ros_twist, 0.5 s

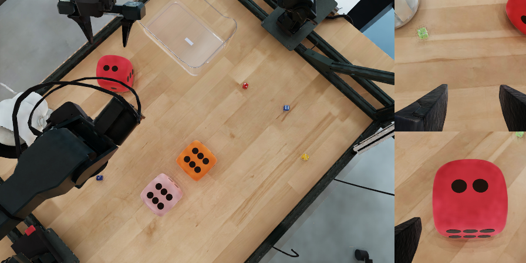R 277 -45 118, -45 54 -71, 76 65 0, 79. L 112 120 148, 47 -4 -88, -8 -100 0, 37. Camera -105 21 705, 11 -10 -99, -71 -71 0

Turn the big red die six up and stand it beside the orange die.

right_twist: {linear: {x: -0.045, y: 0.054, z: -0.062}, angular: {x: 0.00, y: -0.01, z: 0.00}}
right_gripper: {position: 0.080}
left_twist: {linear: {x: 0.001, y: 0.000, z: 0.000}, angular: {x: 0.00, y: 0.01, z: -0.01}}
left_gripper: {position: 0.036}
